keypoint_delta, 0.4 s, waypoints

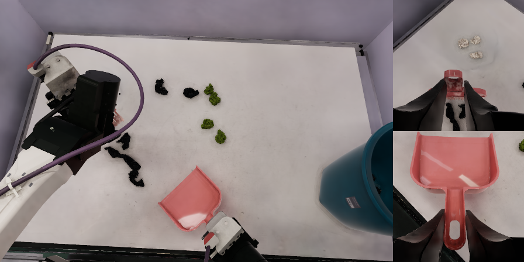R 54 625 -19, -52 60 61, 72 -8 69, 25. L -276 542 264, -60 45 67, 75 0 67, 21. Camera 763, 0 94 34, 100 -1 0

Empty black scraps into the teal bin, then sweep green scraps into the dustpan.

R450540499503469530468475495 L500500500484500486516500514
